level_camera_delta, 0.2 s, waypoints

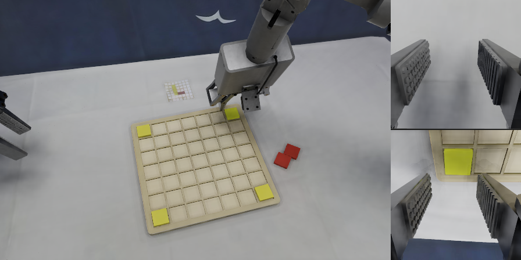R 71 482 414, -6 93 36, -98 2 -22, 41. L -288 431 290, 37 93 5, 19 -2 -98, 42. Camera 519, 0 81 58, 100 1 0

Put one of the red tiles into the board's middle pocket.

R500498500501500501502 L500500500500500500502
